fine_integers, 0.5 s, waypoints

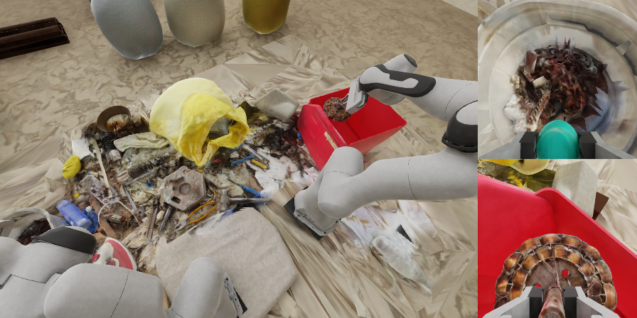R 250 -709 324, 34 21 -92, 51 -86 0, 15. L 589 810 233, 14 13 -98, 78 -62 4, 30. Camera 35 117 1051, 35 -27 -90, -61 -79 0
25020,-70947,32434,-28662,-7828,-5933,1499,58887,80962,23340,-27700,-13426,-2865,2995

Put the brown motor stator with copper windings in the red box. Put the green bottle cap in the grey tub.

24668,-71326,14702,-28822,-8319,-5202,34,63210,82148,13288,-24927,-18641,-4746,0
